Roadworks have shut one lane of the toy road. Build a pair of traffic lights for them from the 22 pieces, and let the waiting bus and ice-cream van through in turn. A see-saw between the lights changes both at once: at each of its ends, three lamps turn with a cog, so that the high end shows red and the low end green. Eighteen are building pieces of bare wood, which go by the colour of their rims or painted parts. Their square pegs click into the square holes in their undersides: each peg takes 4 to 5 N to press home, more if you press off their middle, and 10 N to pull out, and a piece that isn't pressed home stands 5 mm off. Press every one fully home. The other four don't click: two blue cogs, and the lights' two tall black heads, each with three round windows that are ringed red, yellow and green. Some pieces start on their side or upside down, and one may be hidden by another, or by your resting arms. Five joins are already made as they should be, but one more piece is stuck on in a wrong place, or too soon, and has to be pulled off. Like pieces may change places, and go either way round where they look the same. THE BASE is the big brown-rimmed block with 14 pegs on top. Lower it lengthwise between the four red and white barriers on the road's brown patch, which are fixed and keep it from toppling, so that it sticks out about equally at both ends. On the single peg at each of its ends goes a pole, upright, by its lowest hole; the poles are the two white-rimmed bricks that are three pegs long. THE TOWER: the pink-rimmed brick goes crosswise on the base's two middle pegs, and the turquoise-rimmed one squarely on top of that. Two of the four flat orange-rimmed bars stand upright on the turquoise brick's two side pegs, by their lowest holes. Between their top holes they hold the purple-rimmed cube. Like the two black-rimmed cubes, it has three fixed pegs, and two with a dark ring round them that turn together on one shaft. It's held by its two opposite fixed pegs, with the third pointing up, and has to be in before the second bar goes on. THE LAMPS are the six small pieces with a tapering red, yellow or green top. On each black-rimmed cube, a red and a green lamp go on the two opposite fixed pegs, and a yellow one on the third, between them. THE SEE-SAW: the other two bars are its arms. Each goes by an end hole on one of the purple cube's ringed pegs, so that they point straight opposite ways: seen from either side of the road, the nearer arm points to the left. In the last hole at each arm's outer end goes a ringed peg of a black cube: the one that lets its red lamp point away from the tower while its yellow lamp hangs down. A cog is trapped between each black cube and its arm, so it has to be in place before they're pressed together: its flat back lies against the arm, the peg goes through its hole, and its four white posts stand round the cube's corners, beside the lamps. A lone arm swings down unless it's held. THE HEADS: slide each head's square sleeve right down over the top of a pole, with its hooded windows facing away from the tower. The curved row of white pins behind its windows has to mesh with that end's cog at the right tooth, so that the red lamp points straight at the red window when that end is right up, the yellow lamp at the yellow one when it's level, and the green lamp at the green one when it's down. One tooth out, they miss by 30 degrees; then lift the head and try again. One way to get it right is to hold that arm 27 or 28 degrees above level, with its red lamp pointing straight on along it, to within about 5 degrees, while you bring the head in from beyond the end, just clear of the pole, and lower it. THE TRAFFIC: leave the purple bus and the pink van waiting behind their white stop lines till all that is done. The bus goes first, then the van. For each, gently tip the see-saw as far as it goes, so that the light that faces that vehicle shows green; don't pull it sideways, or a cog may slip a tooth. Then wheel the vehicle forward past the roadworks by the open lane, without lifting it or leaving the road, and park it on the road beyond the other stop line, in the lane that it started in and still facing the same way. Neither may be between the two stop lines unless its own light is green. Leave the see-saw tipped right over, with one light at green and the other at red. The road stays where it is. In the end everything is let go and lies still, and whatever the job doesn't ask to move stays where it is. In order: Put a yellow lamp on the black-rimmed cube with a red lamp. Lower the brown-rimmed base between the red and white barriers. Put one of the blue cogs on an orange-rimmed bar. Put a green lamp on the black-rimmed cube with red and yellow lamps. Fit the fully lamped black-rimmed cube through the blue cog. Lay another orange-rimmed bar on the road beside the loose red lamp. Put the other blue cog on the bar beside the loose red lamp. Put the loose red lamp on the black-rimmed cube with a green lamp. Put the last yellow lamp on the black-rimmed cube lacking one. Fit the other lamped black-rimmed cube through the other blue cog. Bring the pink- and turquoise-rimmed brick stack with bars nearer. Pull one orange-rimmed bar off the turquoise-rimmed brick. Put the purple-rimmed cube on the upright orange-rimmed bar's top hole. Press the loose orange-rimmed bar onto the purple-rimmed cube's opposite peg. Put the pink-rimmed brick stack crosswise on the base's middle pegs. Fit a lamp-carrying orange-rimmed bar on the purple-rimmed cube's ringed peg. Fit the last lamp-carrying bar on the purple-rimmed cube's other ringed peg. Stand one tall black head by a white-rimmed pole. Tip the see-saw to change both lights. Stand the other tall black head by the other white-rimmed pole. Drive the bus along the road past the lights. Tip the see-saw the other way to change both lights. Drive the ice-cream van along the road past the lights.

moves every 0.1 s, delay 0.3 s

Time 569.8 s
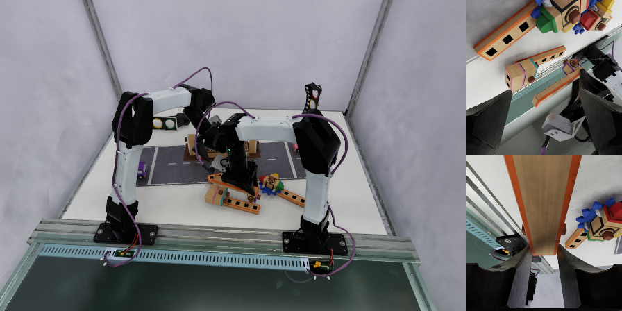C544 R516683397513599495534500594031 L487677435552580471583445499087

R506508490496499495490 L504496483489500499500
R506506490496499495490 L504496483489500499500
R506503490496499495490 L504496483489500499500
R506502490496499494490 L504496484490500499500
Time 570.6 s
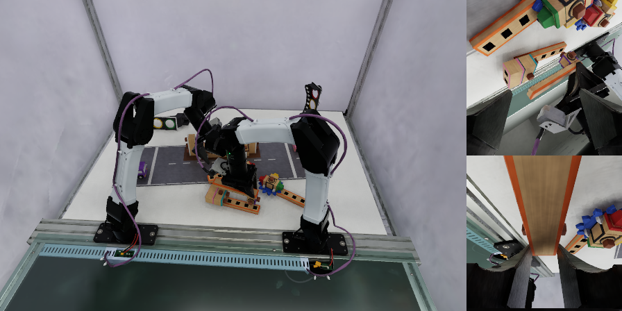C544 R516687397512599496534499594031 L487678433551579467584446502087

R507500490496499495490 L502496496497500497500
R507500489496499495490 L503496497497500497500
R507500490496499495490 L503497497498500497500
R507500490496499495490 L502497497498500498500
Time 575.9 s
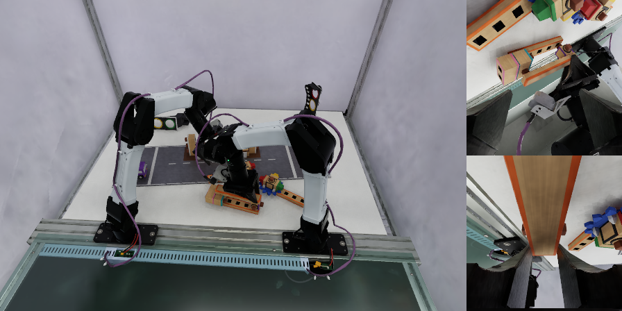C544 R518690394520598494533499594031 L488677431553577464583445505087

R498498502
R498498502
R498498502
R498498502
R498498502
R498498502
R498498502
R498498502
R499499502
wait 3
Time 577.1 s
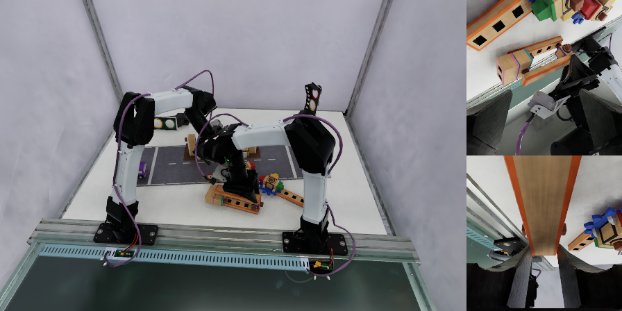C544 R518690394520598494533499594031 L488677431553577464583445505087

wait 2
R500501501
R500502500
R500503500
R500504500
R501504500
R501504499
R502504499
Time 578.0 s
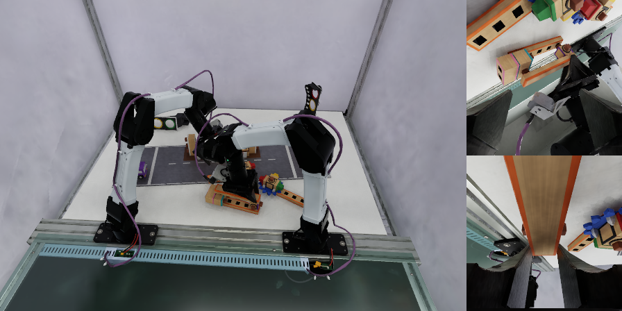C544 R518690394519598494533499594031 L488677431553577464583445505087

R502503498
R503503498
R503503498
R503503498
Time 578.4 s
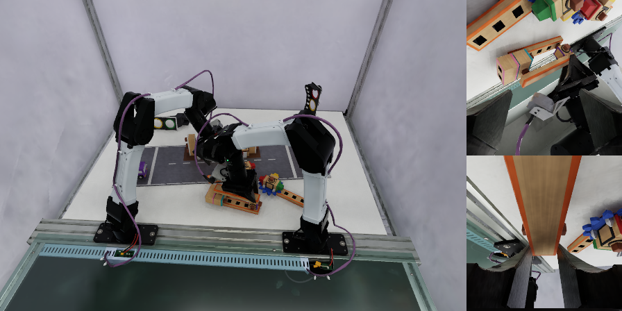C544 R517690395518598495533499594031 L488677431553577464583445505087

R503503498
R503503498
R503503499
R503503499
R503503498
R503503498
R503503498
R503502498
R503502498
R503502498
R504502498
R503502498
R503502498
R502501499
R502501499
R502501499
R502501499
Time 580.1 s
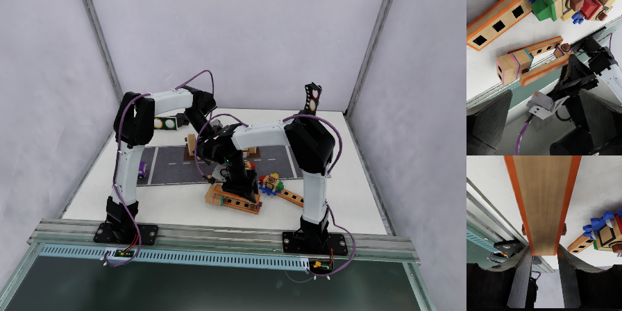C544 R517690394519598495533499594031 L488677431553577464583445505087

R502501499
R505501497499500498490
R508501495498499497490
R510500494498499496490
R512500493497500495490
R513500493497500495490
R515500492496500495490
R516499491496499494490
R517499491496499494490
R512496493497499495490
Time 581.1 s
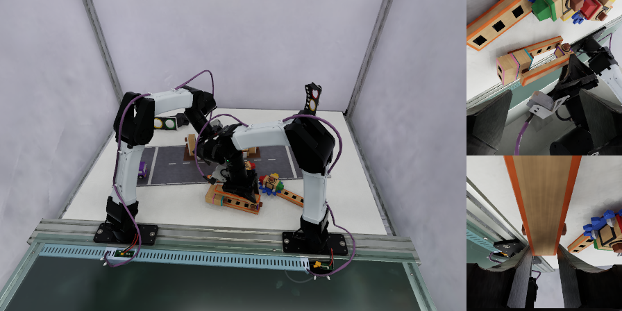C544 R518690394519598494533499594031 L488677431553577464583445505087

R511496494497499496490
R508497496498500497490
R505497497499500498490
R503498499499500499490
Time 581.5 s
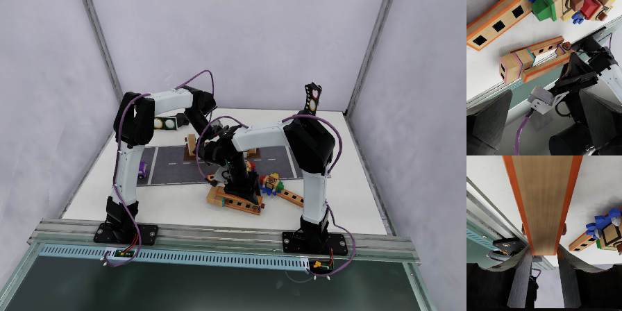C544 R519691393521597493533499595031 L488677431553577464583445505087

R500499500500500500490
R498499502500500501490
R495500503501500503490
R495500503
R495500503
R495500503
R496500503
R496499502
R497499502
R497499502
R497499502
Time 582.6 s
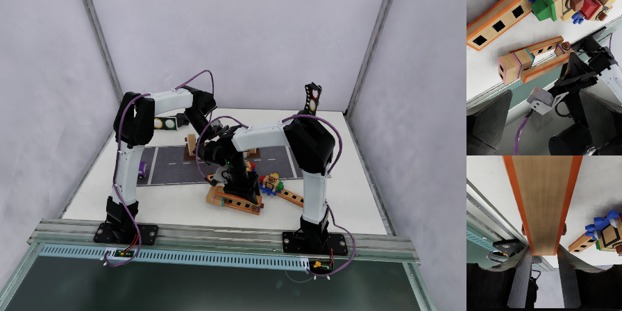C544 R519692394521598494533499595031 L488677431553577464583445505087

R497499502
R497499502
R497499502
R497499502
R498499501
R498499501
R498499501
R498499501
R498499501
R498499501
R498499501
R498499500
R498499500
R498499500
R498499500
R498499500
R498499500
R499499500
R499499501500500500514
R499499501500500500514
R499498501500500500513
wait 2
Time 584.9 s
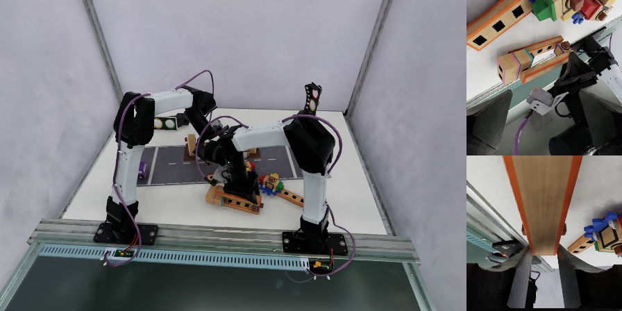C544 R518692394520598494532499595037 L488677431553577464583445505087

hold
hold
R500494500
R501490499
